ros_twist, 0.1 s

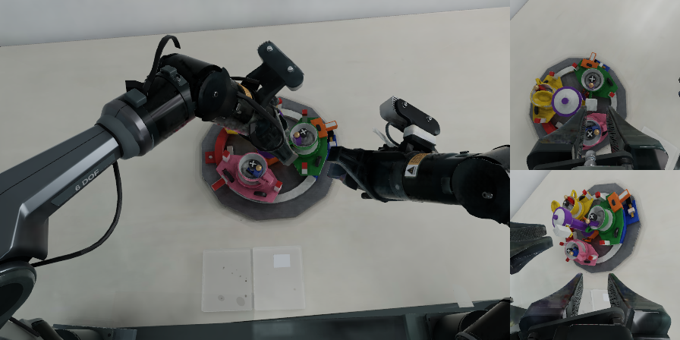R 232 -126 186, 42 46 -78, -16 -81 -56, 33. L 317 -28 191, 27 -44 -86, -85 -53 0, 27. Camera 2 0 695, 43 2 -90, -4 -100 -4

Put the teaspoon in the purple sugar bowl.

right_twist: {linear: {x: 0.000, y: 0.000, z: 0.000}, angular: {x: 0.00, y: 0.00, z: 0.00}}
right_gripper: {position: 0.032}
left_twist: {linear: {x: -0.055, y: 0.178, z: 0.127}, angular: {x: -0.17, y: -0.21, z: 0.40}}
left_gripper: {position: 0.028}
